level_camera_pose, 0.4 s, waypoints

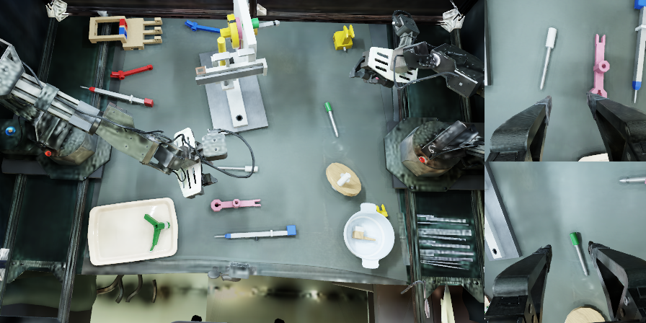R 287 834 455, -45 84 29, 87 48 -5, 40. L -80 861 217, 50 86 2, 20 -9 -98, 38. Camera 972, -1 96 27, 100 1 0
R572708364455584529587548495040 L480715304550586502520491402038

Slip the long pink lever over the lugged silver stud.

R575710368460588526585546474038 L488724288541591503508500400038
